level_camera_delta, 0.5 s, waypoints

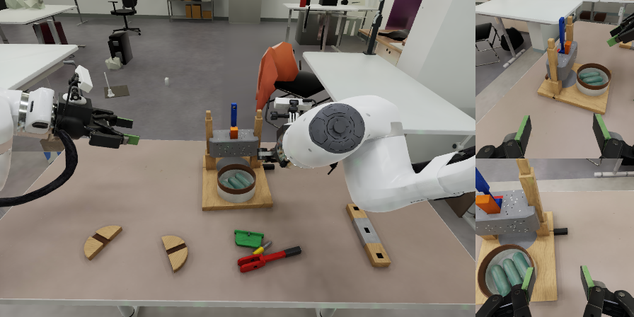R 119 411 543, -6 70 72, 100 1 7, 59. L -244 343 548, 79 44 42, 47 0 -88, 81. Camera 563, 2 61 79, 100 -3 0

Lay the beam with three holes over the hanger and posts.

R629547434432502496499 L500500500500500500501
